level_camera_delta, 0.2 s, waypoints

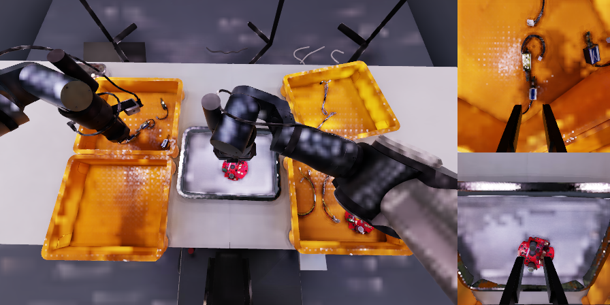R 18 536 153, 0 100 0, 100 0 -2, 28. L -363 545 232, 0 100 0, 69 0 -73, 28. Camera 602, 0 96 29, 100 0 0

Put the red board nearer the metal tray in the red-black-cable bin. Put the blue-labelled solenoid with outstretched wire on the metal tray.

R498533499500499500501 L502534499500501500500
